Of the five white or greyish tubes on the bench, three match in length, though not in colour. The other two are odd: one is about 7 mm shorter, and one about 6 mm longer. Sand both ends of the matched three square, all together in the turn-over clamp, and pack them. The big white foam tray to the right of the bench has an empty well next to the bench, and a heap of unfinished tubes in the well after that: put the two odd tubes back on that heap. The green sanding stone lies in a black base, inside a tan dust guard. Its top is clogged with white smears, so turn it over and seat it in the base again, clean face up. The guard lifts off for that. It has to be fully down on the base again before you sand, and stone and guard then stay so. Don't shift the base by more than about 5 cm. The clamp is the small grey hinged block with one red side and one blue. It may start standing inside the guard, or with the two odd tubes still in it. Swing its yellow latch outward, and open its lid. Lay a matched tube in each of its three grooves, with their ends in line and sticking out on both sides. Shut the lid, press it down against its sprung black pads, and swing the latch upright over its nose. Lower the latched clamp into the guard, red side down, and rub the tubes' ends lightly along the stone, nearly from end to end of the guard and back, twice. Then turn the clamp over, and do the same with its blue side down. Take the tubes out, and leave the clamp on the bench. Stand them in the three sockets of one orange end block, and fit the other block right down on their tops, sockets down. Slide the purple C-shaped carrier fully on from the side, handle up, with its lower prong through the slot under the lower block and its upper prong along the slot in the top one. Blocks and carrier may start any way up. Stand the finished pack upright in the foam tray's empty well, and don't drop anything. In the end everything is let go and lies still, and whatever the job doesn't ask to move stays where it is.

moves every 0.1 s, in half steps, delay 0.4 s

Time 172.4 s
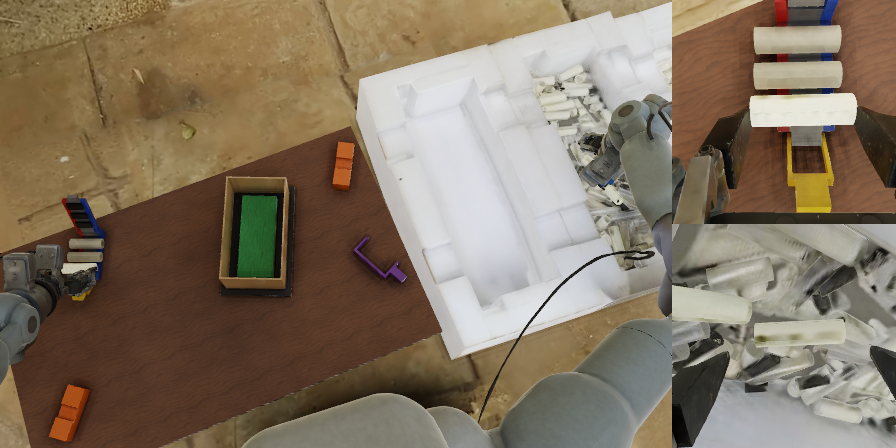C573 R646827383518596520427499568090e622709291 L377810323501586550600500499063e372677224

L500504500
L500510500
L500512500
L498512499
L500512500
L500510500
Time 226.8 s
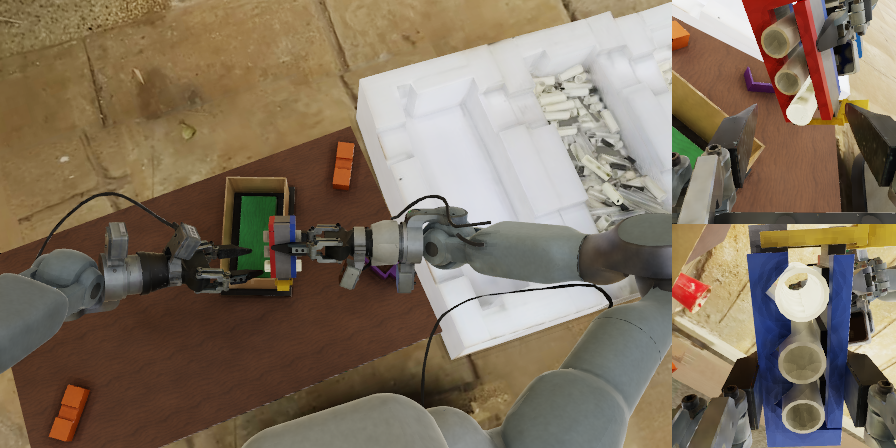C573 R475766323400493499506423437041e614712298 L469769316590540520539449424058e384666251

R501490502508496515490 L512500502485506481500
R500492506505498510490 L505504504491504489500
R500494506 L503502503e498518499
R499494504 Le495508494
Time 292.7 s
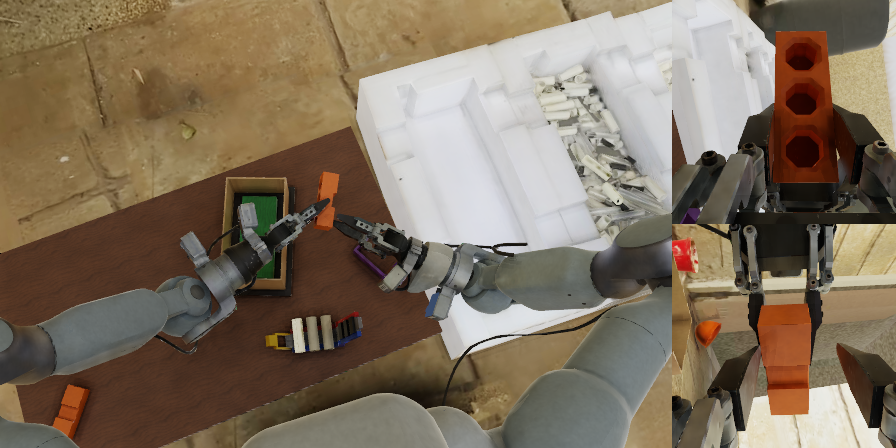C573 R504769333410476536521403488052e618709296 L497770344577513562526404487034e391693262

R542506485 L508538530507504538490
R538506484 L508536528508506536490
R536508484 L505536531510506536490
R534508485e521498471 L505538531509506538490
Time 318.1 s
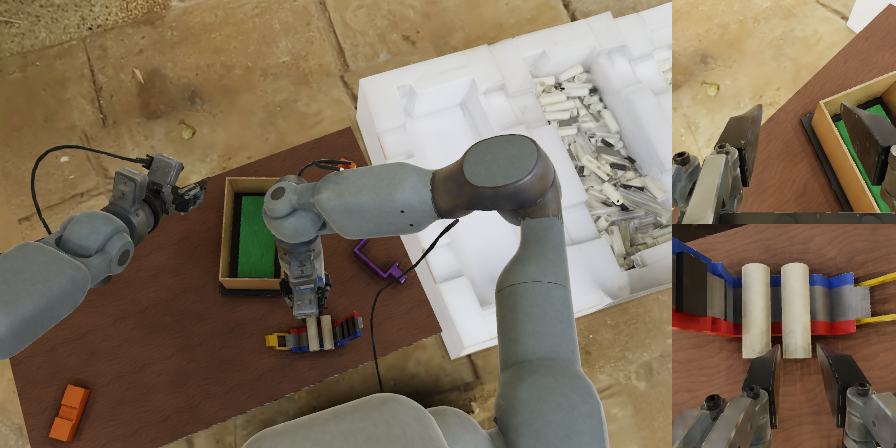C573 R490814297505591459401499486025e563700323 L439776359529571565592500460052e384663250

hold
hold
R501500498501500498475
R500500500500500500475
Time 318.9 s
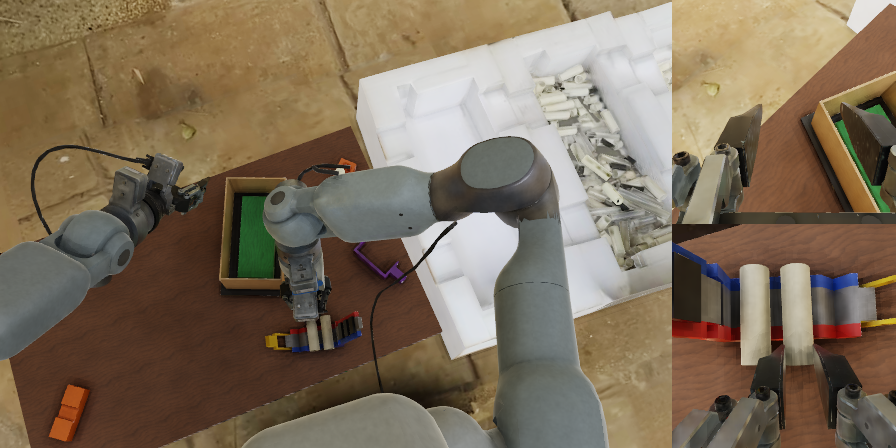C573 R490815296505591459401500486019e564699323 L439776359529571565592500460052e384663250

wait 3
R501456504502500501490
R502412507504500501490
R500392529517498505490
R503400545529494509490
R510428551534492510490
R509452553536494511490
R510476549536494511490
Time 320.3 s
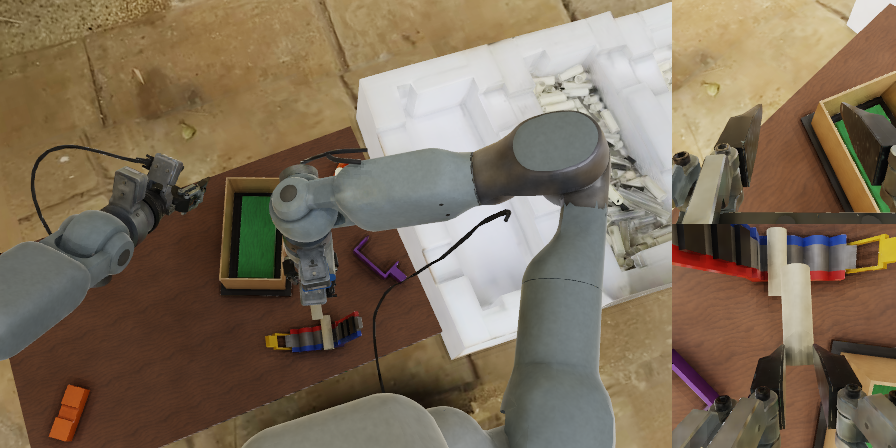C573 R492792311498599490402496482019e575682324 L439776359529571565592500460052e384663250

R512496550534494510490e532506491
R514498550536494511490e532512491
R513502546535496508490
R515504542533494508490
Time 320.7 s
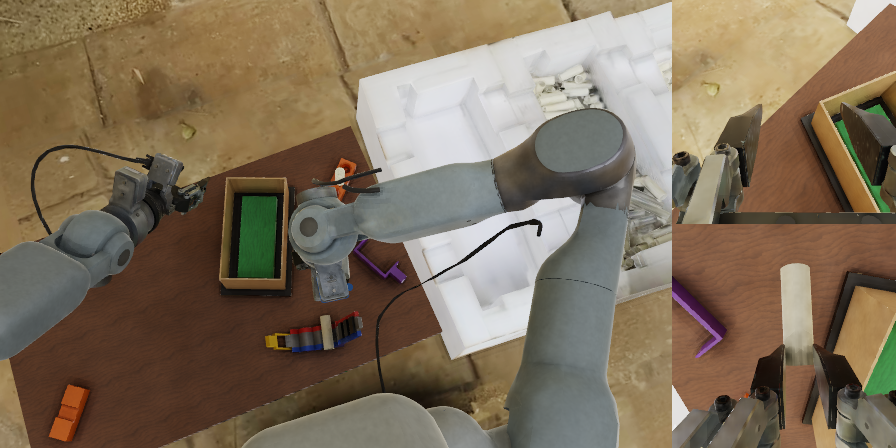C573 R494792323491598518403495477019e581679323 L439776359529571565592500460052e384663250

R515502548535494508490
R519504548535496508490
R516504544535496508490e514528494
R517506547535496508490e517536493
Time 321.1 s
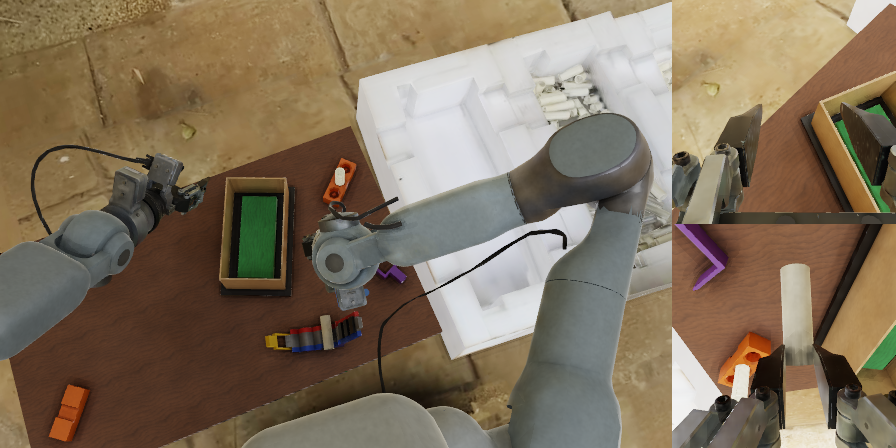C573 R496790336483588544404495472018e585681321 L439776359529571565592500460052e384663250

R519508548533498508490
R520512550531498507490
R518516545527498506490e520554487
R515516534522498504490e529560481
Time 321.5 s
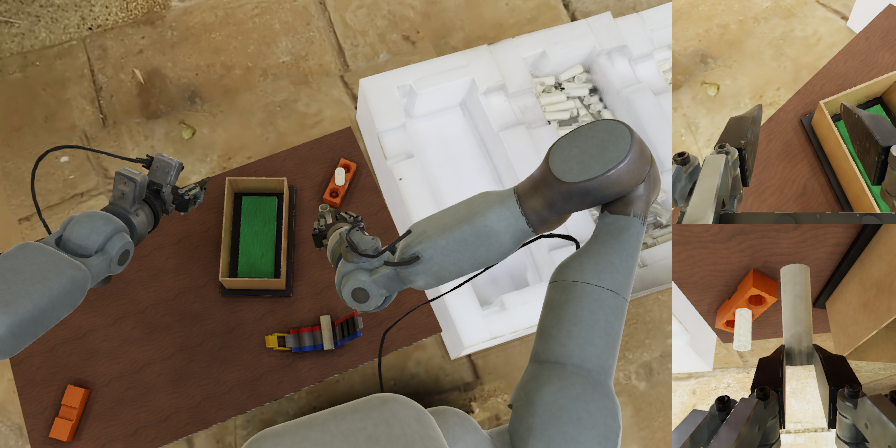C573 R497790347474571565406496467018e587685320 L439776359529571565592500460052e384663250

R517520526516502503490
R510516524514500502490
R507514519510500501490e520544481
R506514514508500502490e530548476
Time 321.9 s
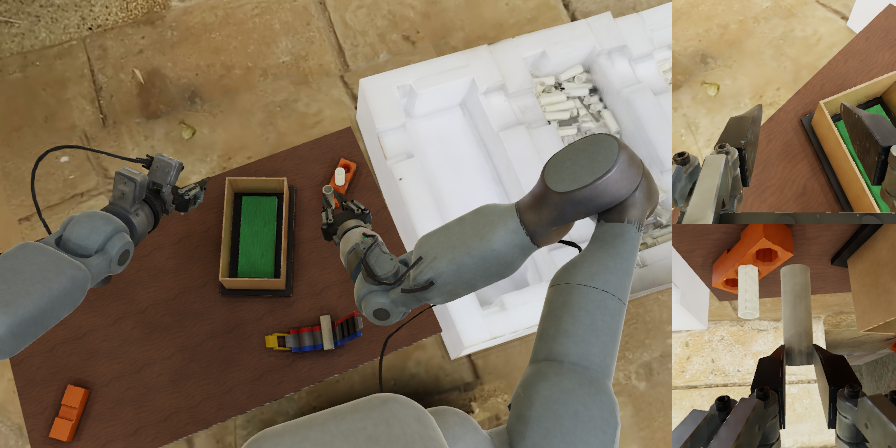C573 R500791356469555578407498464018e590693319 L439776359529571565592500460052e384663250

R511512514506502502490
R507510512506500502490
R502506513508500502490e518532480
R505508512508500502490e522540475
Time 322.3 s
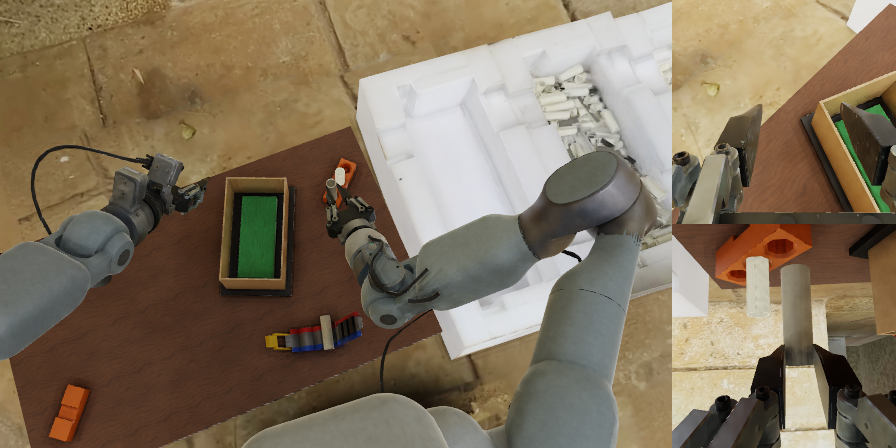C573 R501794360467547582407499463018e593701316 L439776359529571565592500460052e384663250

R510512509
R506504508
R501498504e506508493
Re506508493
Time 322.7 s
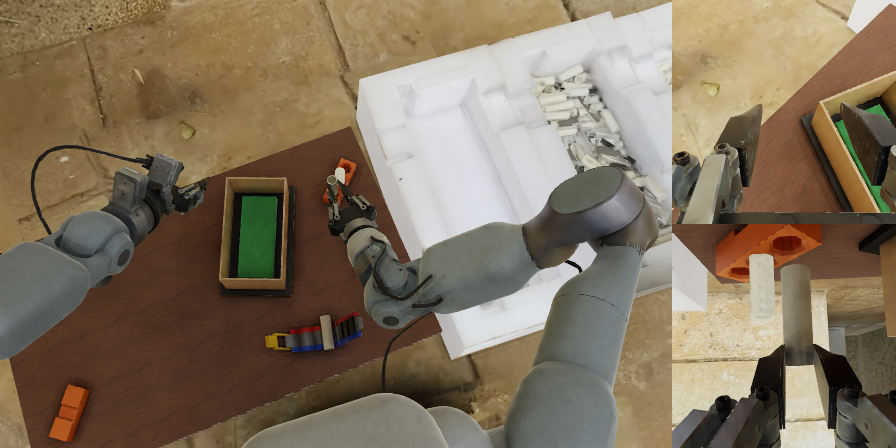C573 R501795362466542584407500462018e595706313 L439776359529571565592500460052e384663250

hold
hold
hold
hold
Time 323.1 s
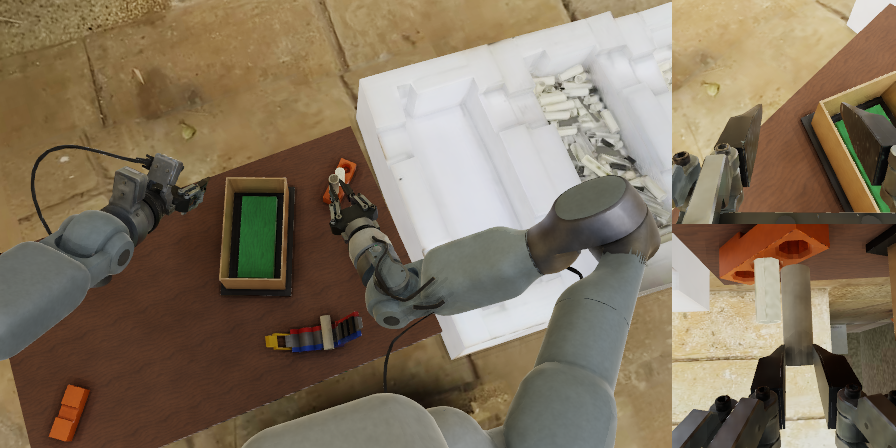C573 R501796363466542584407500463018e597709311 L439776359529571565592500460052e384663250

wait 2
R501504498502500499490
R501508496
R502512494500498500490e513520483
R501512496e519524479
R506512500
R502508501
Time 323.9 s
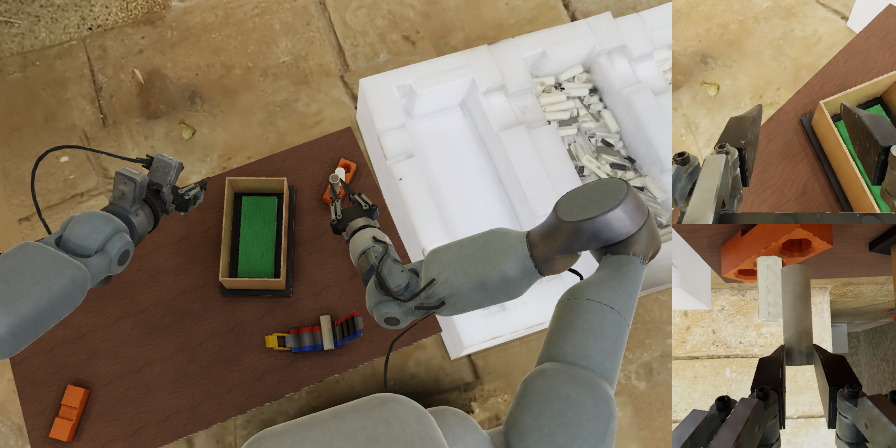C573 R502796363467541585407501463018e598710310 L439776359529571565592500460052e384663250

R499506502
R498508501e508520486
R496508499e511524483
R502510499
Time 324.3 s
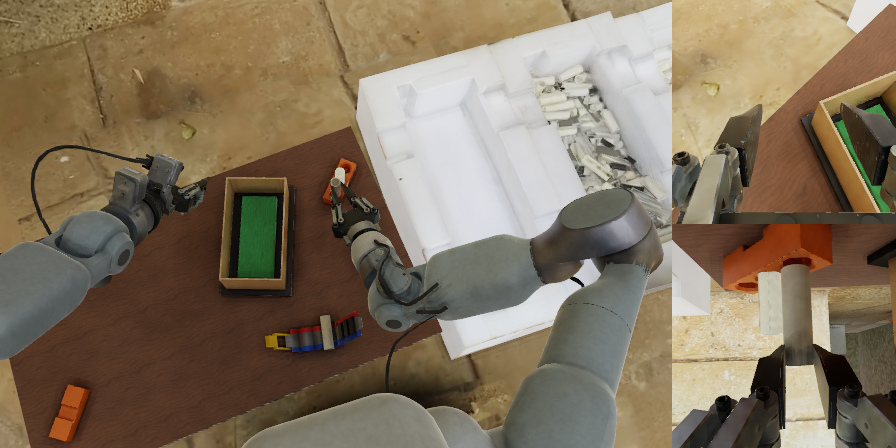C573 R502798362466541584407500462018e600713308 L439776359529571565592500460052e384663250

R504510501
R502514501
R504514501
R500500500500500500490
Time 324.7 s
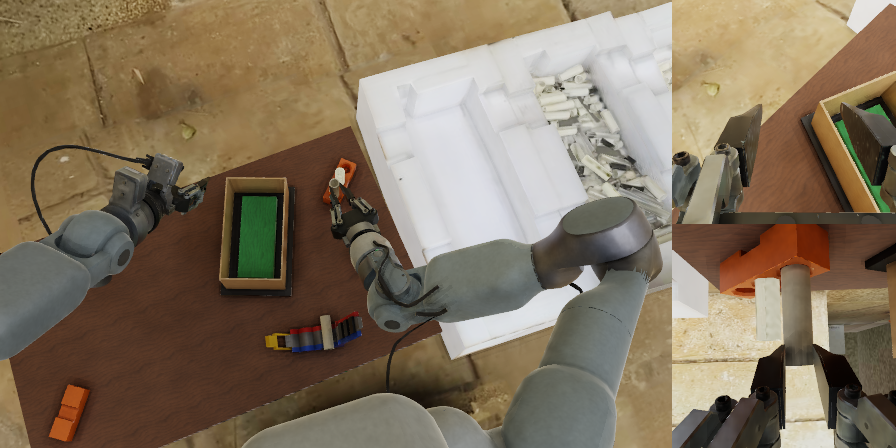C573 R501799362465541584408500462018e601716306 L439776359529571565592500460052e384663250

R500500500
hold
hold
R501500498
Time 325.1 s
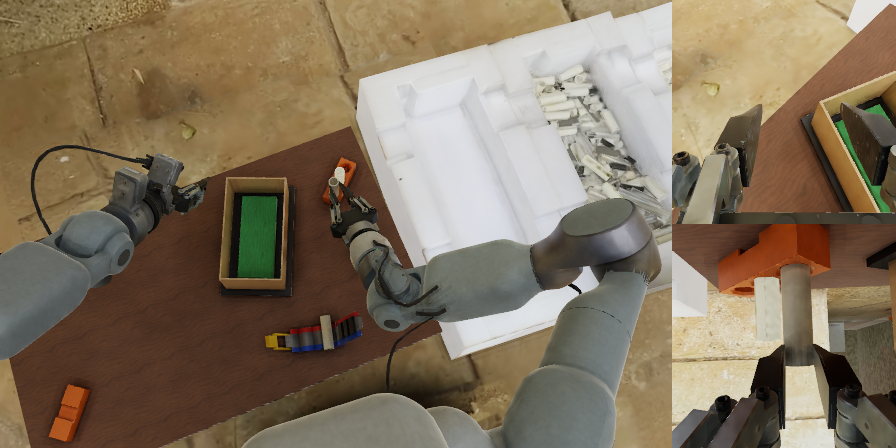C573 R501799363465540585408500462018e601717306 L439776359529571565592500460052e384663250

R503500497
R504500495
R504498495e512510487
R503500497e513514485
R503504497
R499506498
R501506498
R500510500
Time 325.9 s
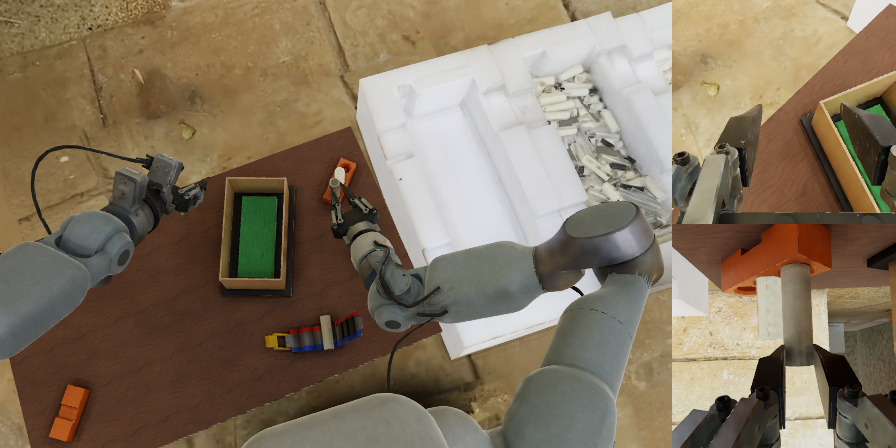C573 R502799362465540585408500462018e602717305 L439776359529571565592500460052e384663250

R500516500e504520487
R501516498e505520485
R504520495
R500500500500500500490
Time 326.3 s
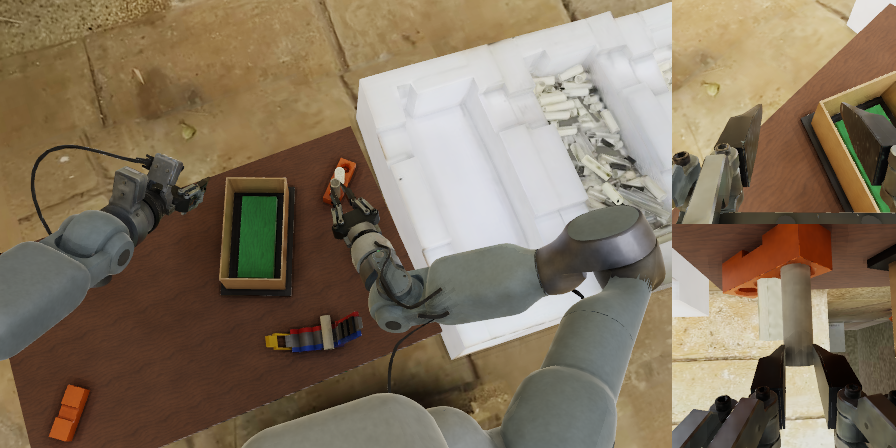C573 R502799362465540585408500462018e603719303 L439776359529571565592500460052e384663250

hold
hold
hold
R503502497
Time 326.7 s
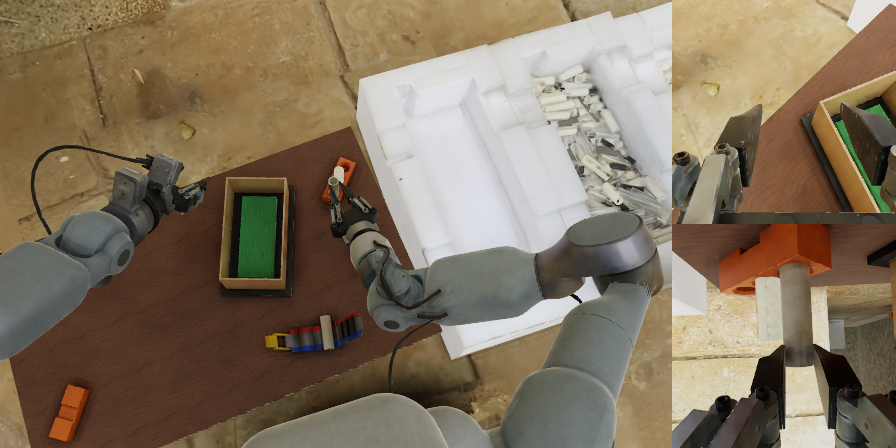C573 R501799363464539585408499462018e603721302 L439776359529571565592500460052e384663250

R504500495
R504498493
R507498492
R504500495e510508488
R501504498e506512487
R500506500
R500506500
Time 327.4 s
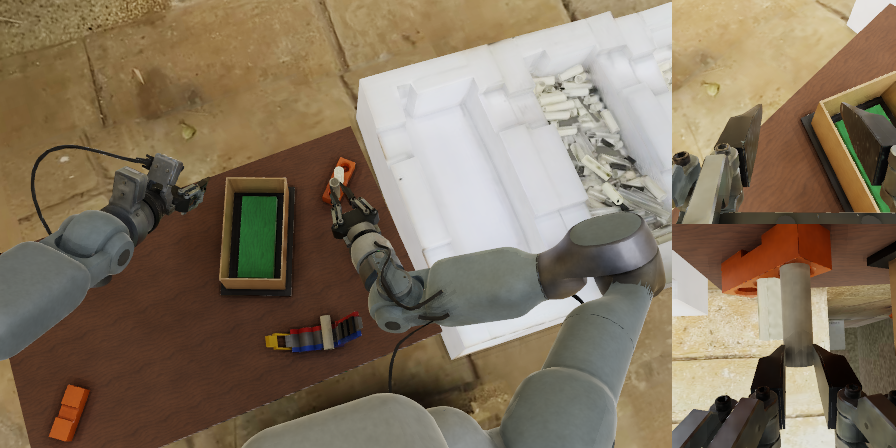C573 R502799362465539585408499462018e604721302 L439776359529571565592500460052e384663250

R500512500
R501516498
R500500500
R500500500500500500490
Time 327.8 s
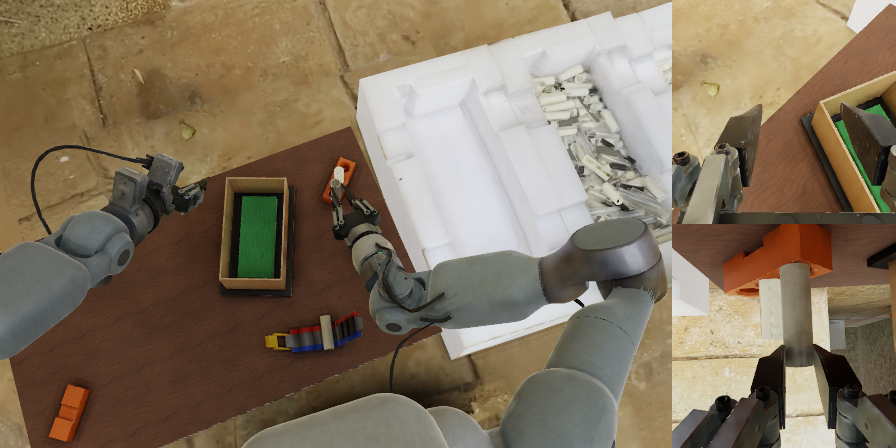C573 R502799362465539585408499462018e605722300 L439776359529571565592500460052e384663250

hold
hold
R501490498496500499490
R501476496495500496490
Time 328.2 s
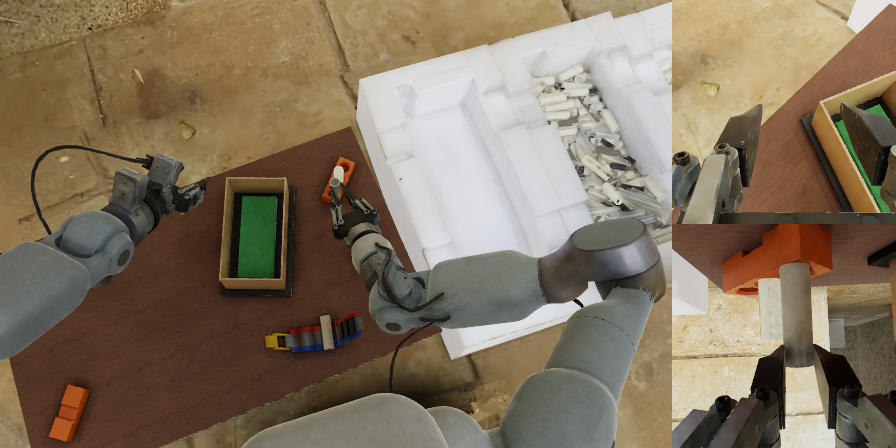C573 R502799363465539585408499462018e604722300 L439776359529571565592500460052e384663250

R499478498
R493484502
R497494503
R499494504
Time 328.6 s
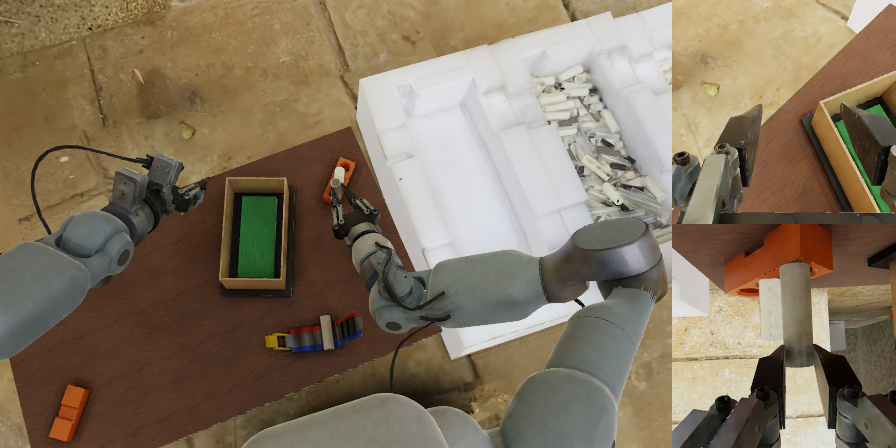C573 R503799362465542584408500462018e605721300 L439776359529571565592500460052e384663250

R499494504
R497494503
R497494503
R497494503
R499494504
R499494504
R497496503
R497496503
R497496503
R498496501
R498496501
R499496502
R499496502
R499496502
R498496501
R498496501
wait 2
R497500503504498501490
R494504505507496504490
R496512505507496504490
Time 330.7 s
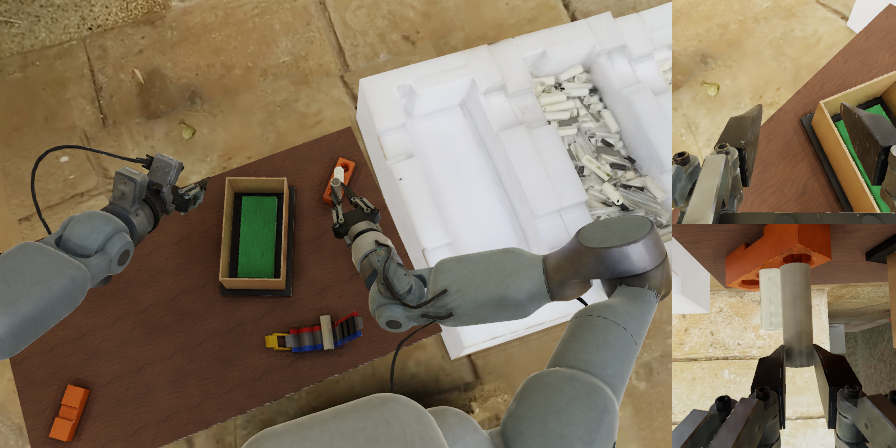C573 R502797362465541584408500462018e606720301 L439776359529571565592500460052e384663250

R499518502508496502490
R500516500504496501490
R501518496e504516487
R501514498e505518485
R504514499
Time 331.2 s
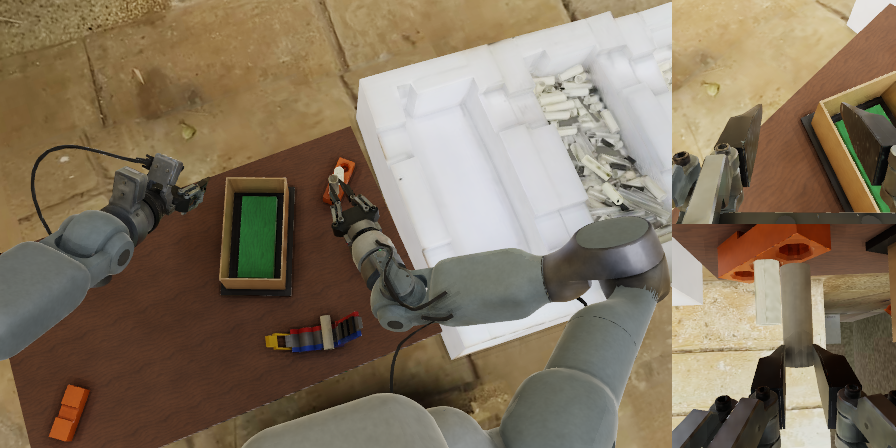C573 R501796364462535586409500459018e605721300 L439776359529571565592500460052e384663250

R504512499
R502510499
R501512498
R499516498
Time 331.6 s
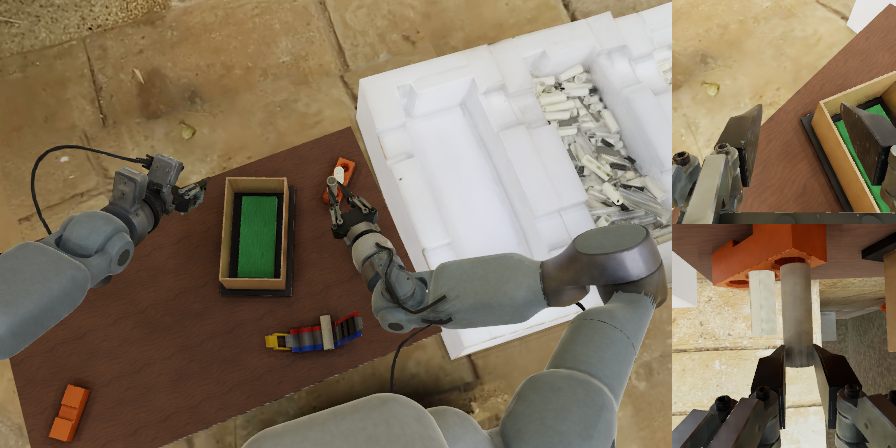C573 R501799363461535585409500458018e605723299 L439776359529571565592500460052e384663250

R501516496e502518486
R501516496e503518484
R503516497
R502514499
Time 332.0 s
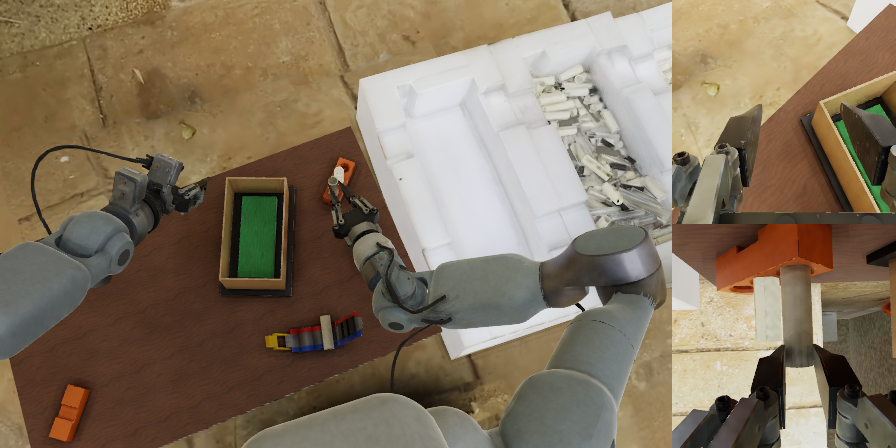C573 R501800364461535585409500459018e605724298 L439776359529571565592500460052e384663250

R501508498
R501504498
R501504498
R501504498
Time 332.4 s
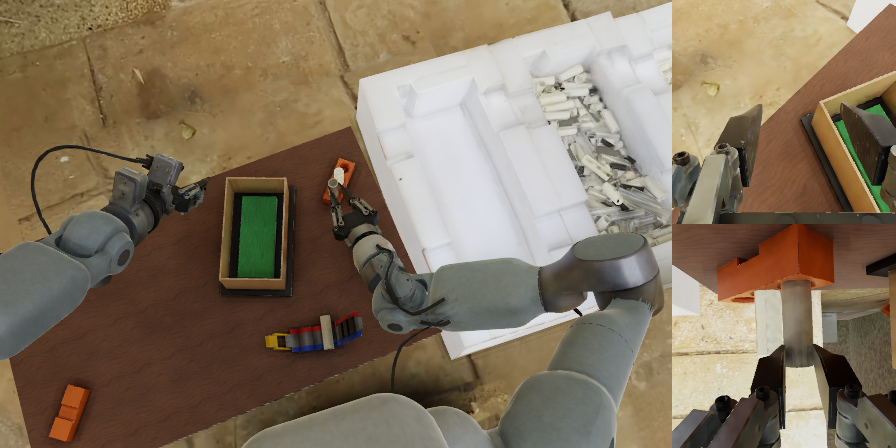C573 R501803363461535585409500459018e605726296 L439776359529571565592500460052e384663250

hold
hold
hold
R499502498500500500514
R501502498500500500507
R500500500500500500505
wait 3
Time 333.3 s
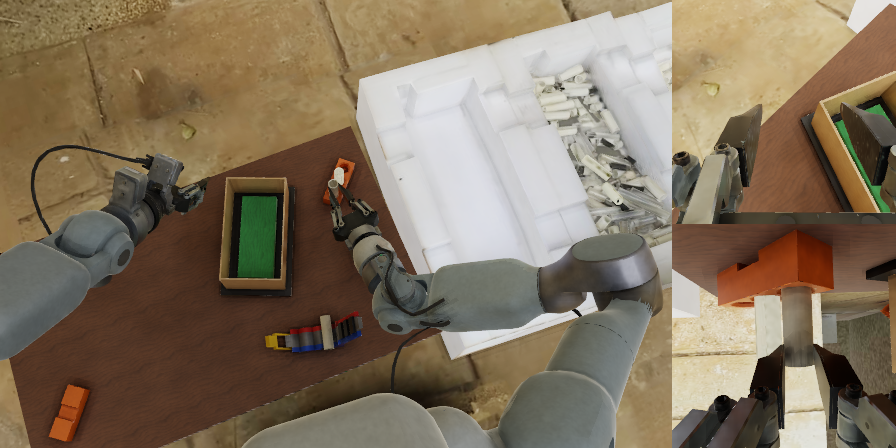C573 R501803363461535585409500458022e605727296 L439776359529571565592500460052e384663250

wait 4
R512490474
R522480448
R524480434
R508486431481500501500
R497486432467500498500e532480484
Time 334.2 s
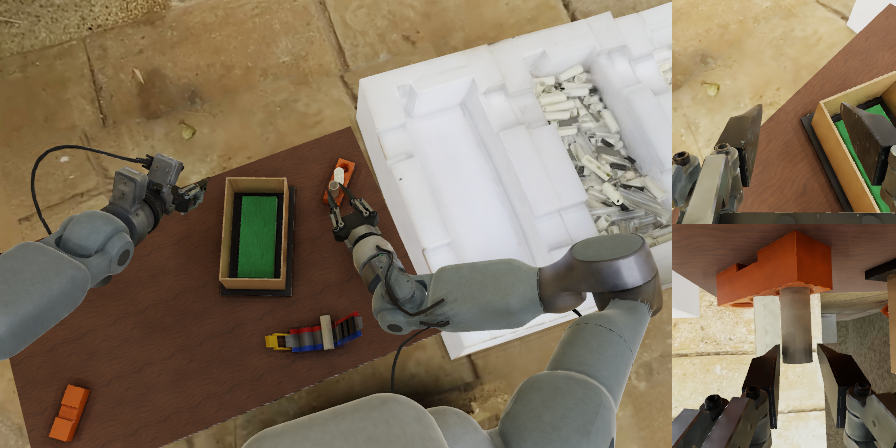C573 R501802363461535585409500459025e606726296 L439776359529571565592500460052e384663250

R484480443463500497500e524482490
R481484451463500497500
R485488454464500495500
R488486463466502496500
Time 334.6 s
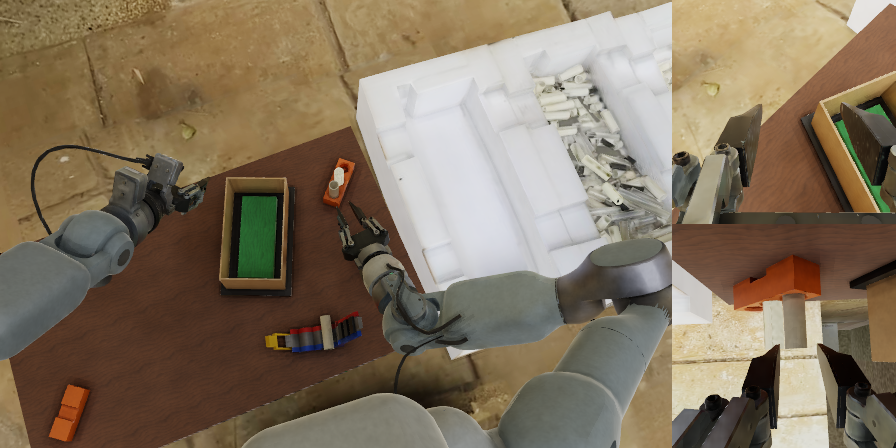C573 R506801351463543582409498459025e611723294 L439776359529571565592500460052e384663250

R488486465468500495500
R489490467467500492500
R488490469467502492500
R485488473467502492500
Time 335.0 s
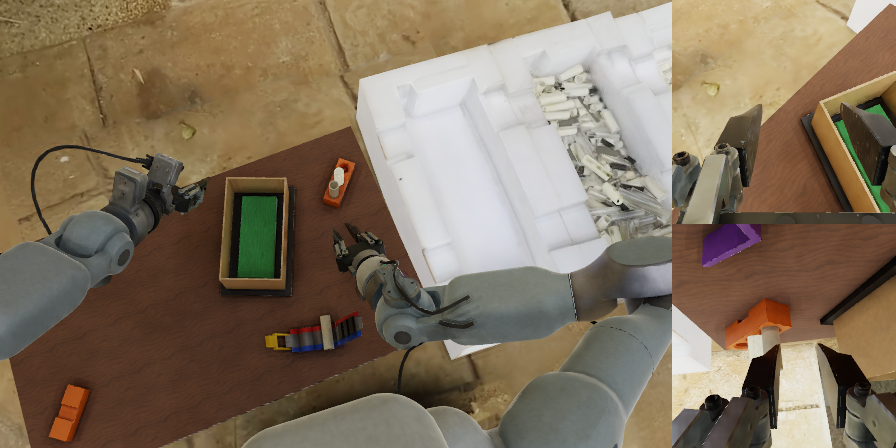C573 R503800339466568565408489463025e613720294 L439776359529571565592500460052e384663250

R488490471467500492500
R490492478467502490500e473504519
R492494479468502488500e468506524
R488494478467502490500
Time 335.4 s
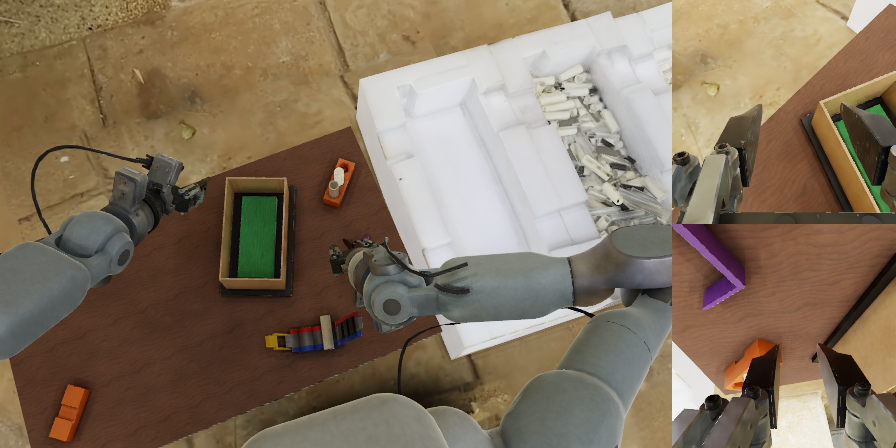C573 R502800330472585544407486467025e611718298 L439776359529571565592500460052e384663250

R492494477468502488500
R492496477468504488500
R490498476468504488500
R493498475469504486500e452470542
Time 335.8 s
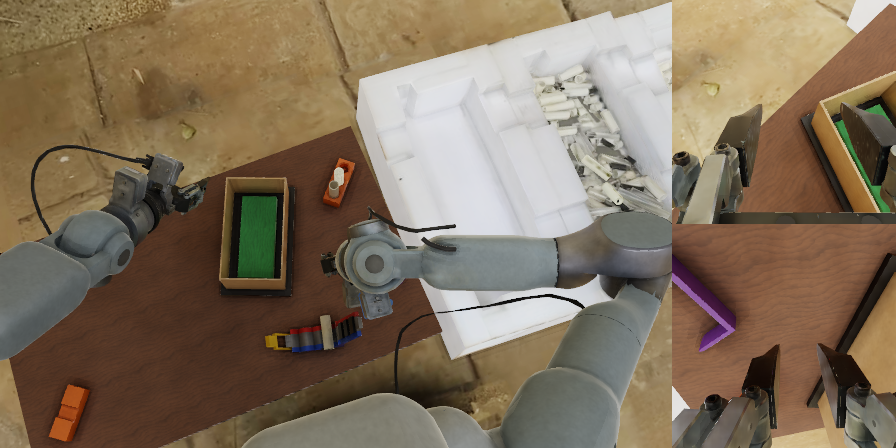C573 R501800324478595524405486471025e606718302 L439776359529571565592500460052e384663250

R493498473469504484500e449462545
R495498474469504484500
R495506467467506484500
R495510469469506484500
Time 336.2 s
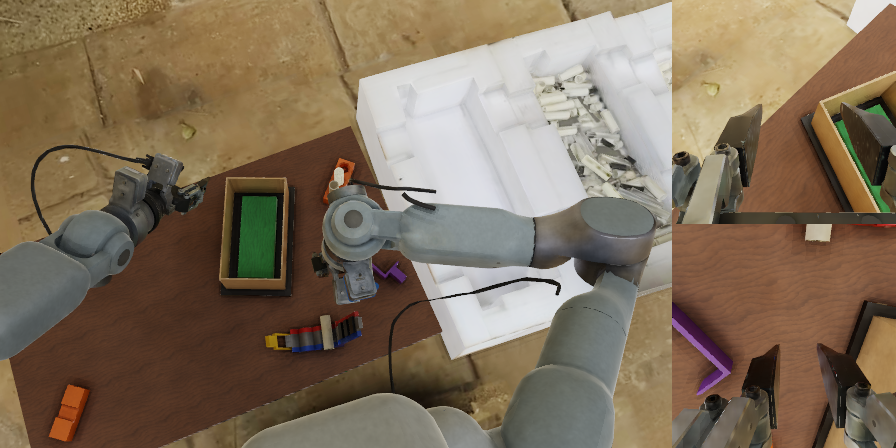C573 R499800315488599495403487477025e596717308 L439776359529571565592500460052e384663250

R497508482482504490500e463470525
R499512489490502493500e472460525
R502514492492502491500
R498516487492502493500
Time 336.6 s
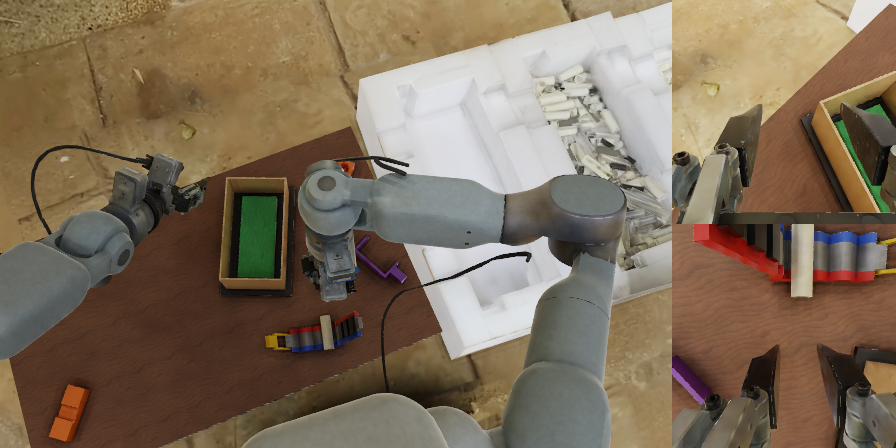C573 R498800308497597475402493482025e588714314 L439776359529571565592500460052e384663250

R500514487493502496500e477476514
R500512487493500496500e478466518
R501510496495500494500
R499508496495500496500
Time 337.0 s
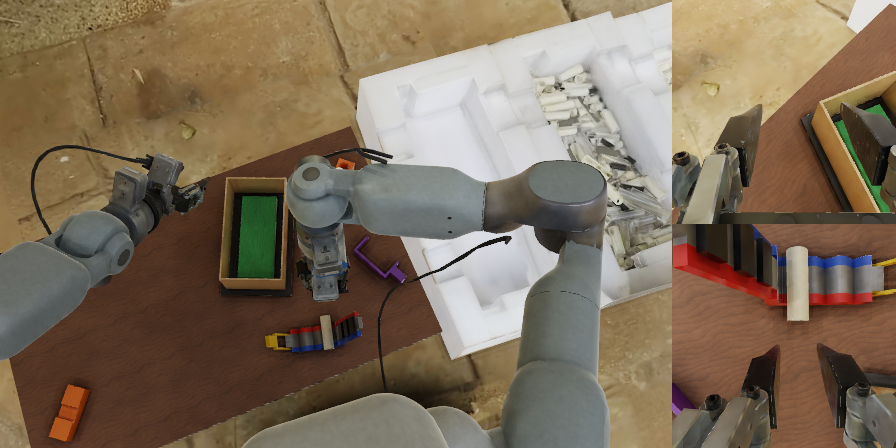C573 R497802305502594466401496485025e582710317 L439776359529571565592500460052e384663250

R500510492495500496500e480474513
R501510490495502496500e476464516
R502504501
R503502505
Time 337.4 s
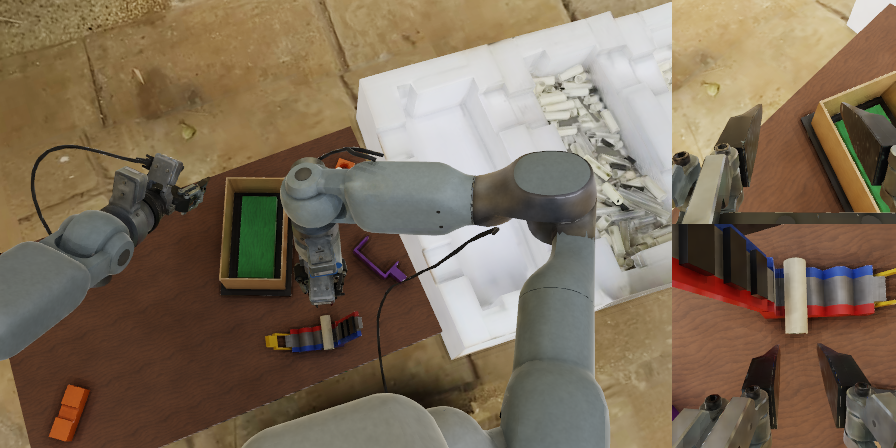C573 R497804302504592462401498486025e578706320 L439776359529571565592500460052e384663250

hold
hold
hold
R498514491
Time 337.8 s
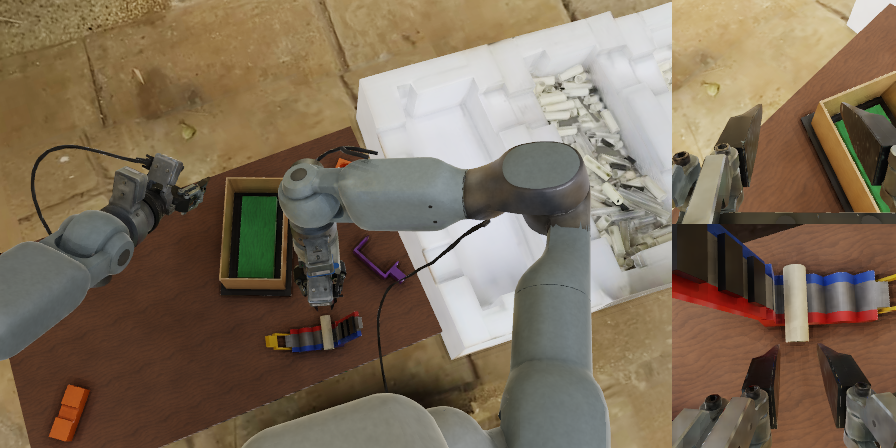C573 R497805301505591459401500487025e575703321 L439776359529571565592500460052e384663250

R500528485
R503532482
R505528485498498499500e486490504
R502520488e483482507
R506516495
R503512497
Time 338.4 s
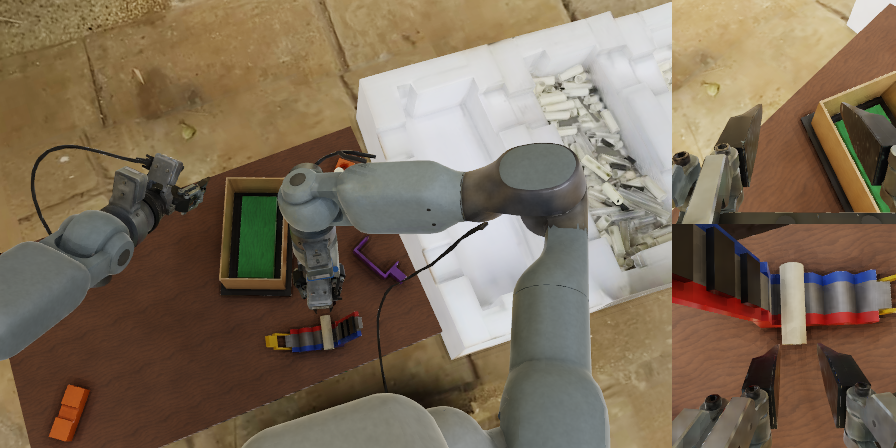C573 R497809299505591459401499486025e573703321 L439776359529571565592500460052e384663250

R502512494
R500514492
R502514492e491492503
R502512492e491490503
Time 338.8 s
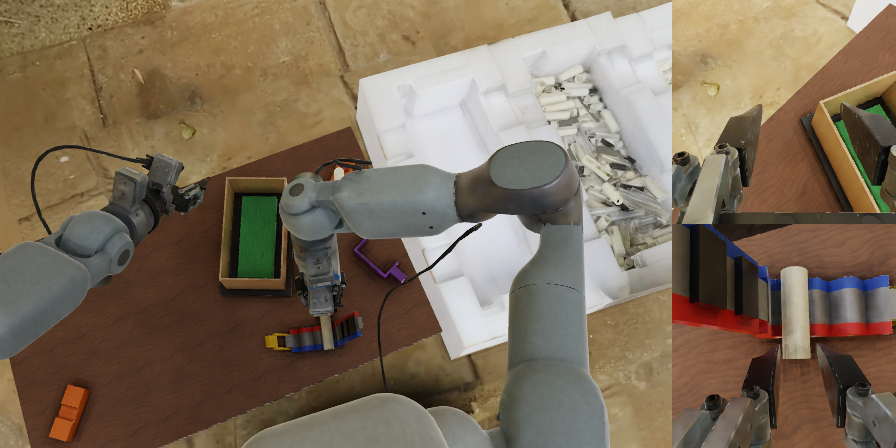C573 R497812298505591459401499486025e572702322 L439776359529571565592500460052e384663250

R504506499
hold
hold
hold
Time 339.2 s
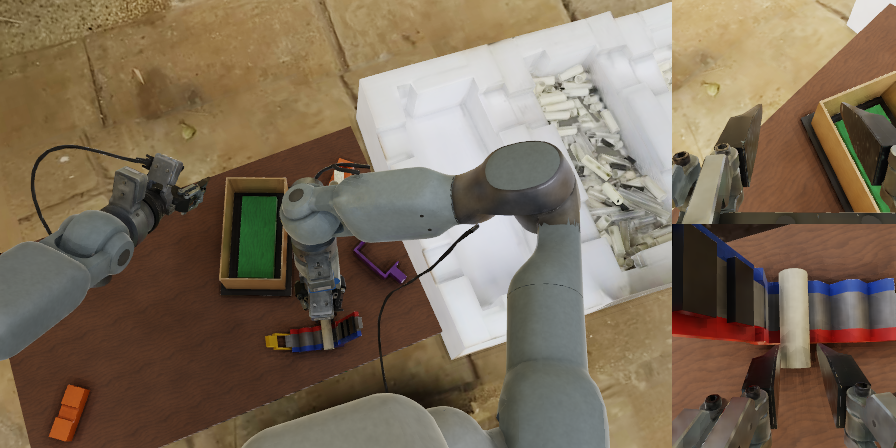C573 R497815296505591458401499485025e571702322 L439776359529571565592500460052e384663250

R499500502500500500475
R499500502500500500475
R499500502500500500483
R500500500500500500483
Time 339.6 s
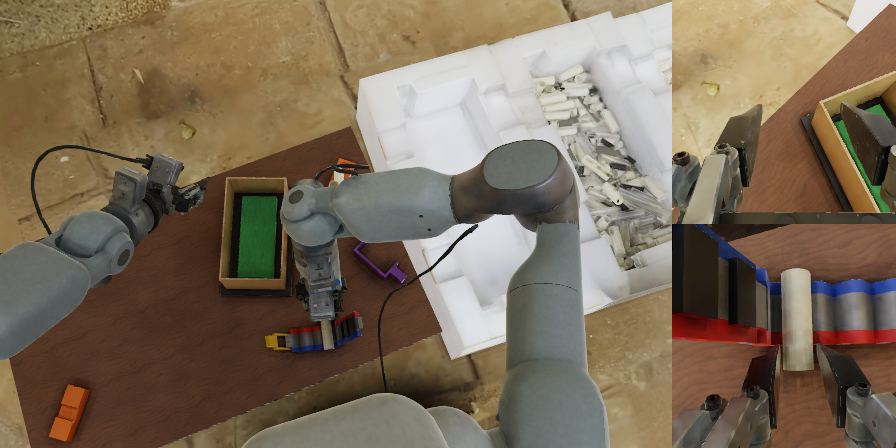C573 R497815296505591458401499486025e570702322 L439776359529571565592500460052e384663250

R500500500500500500483
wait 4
R499458504501504498490
R499416510502510499490
R493410529505522497490
R493430538506532493490
R496440541507536490490
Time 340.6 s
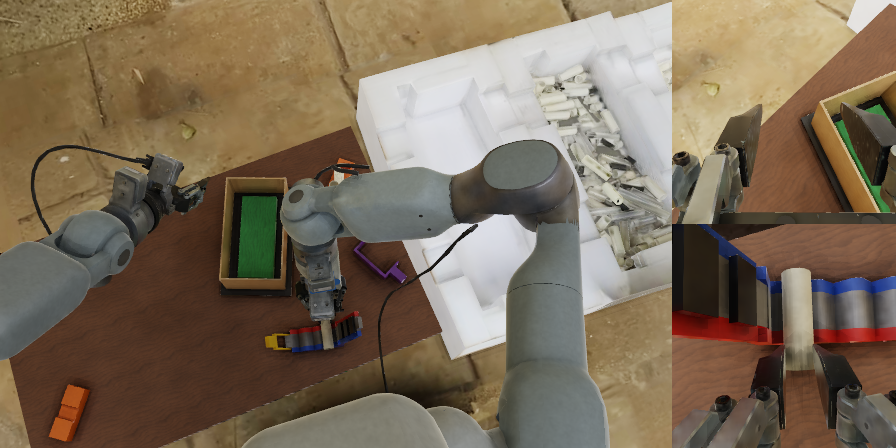C573 R498813296506590458401501487018e571700322 L439776359529571565592500460052e384663250

R496438541507538490490
R494442542507538492490e515448500
R496448543504538493490e513448500
R499460544505538491490
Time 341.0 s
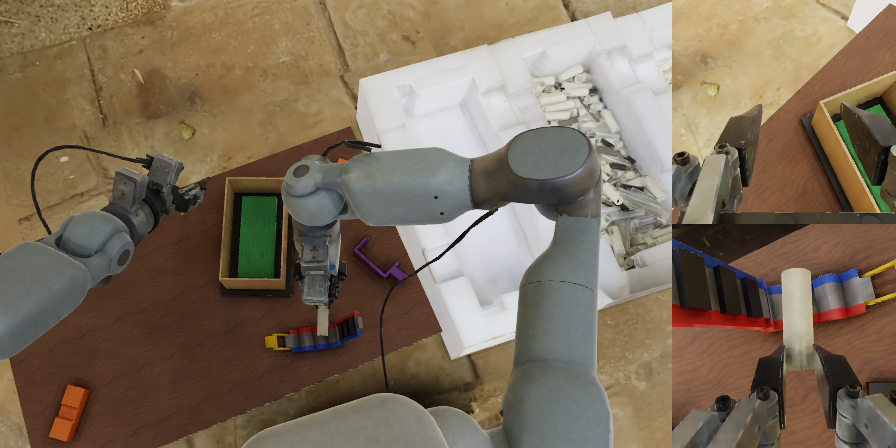C573 R496799302502592460400504505018e575692323 L439776359529571565592500460052e384663250

R500470542504538493490
R497482537504538495490
R497488539503540497490
R497494537501540496490
